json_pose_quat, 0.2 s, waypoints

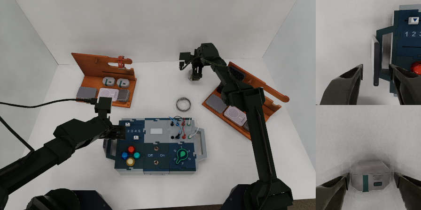R 609 -184 25, 16 12 -98, 97 -18 14, 68. L 237 199 176, 22 17 -96, -3 -98 -18, 37. Camera -3 -1 871, 46 0 -89, -3 -100 -2
{"right": {"position": [0.609, -0.184, 0.025], "rotation": [0.006, 0.761, 0.640, 0.101], "gripper": 0.068}, "left": {"position": [0.237, 0.199, 0.176], "rotation": [0.088, -0.990, 0.024, -0.107], "gripper": 0.037}}

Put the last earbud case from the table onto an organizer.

{"right": {"position": [0.609, -0.187, 0.019], "rotation": [0.009, 0.764, 0.638, 0.100]}, "left": {"position": [0.238, 0.201, 0.172], "rotation": [0.092, -0.990, 0.021, -0.103]}}
